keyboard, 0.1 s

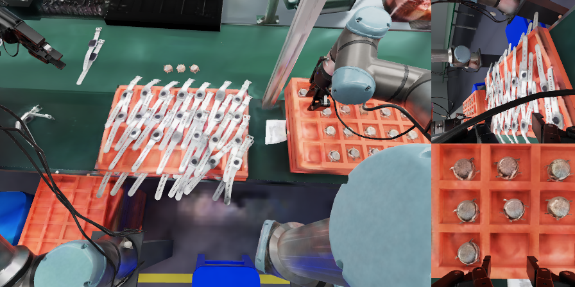R 316 628 416, 0 100 4, -5 4 -100, 49. L -455 497 470, 78 50 -38, -45 87 22, 53. Camera 755, 0 92 39, 100 0 0

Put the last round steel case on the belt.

R> w5 x8 L> x1
